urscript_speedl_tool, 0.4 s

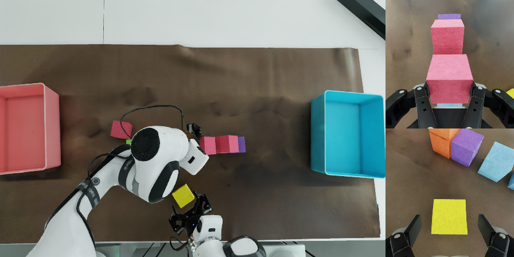R -7 804 -155, -32 82 48, 83 -1 56, 87. L 55 757 36, 42 91 3, 5 1 -100, 61. Camera 899, 3 99 13, 100 -3 0

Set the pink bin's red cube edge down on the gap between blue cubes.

speedl(in_tool([-0.004, -0.002, 0.002, 0.01, -0.02, 0.01]), a=5) # right
rq_move(1) # right
speedl(in_tool([-0.001, 0.000, 0.000, 0.00, 0.00, 0.00]), a=5) # left
rq_move(193) # left
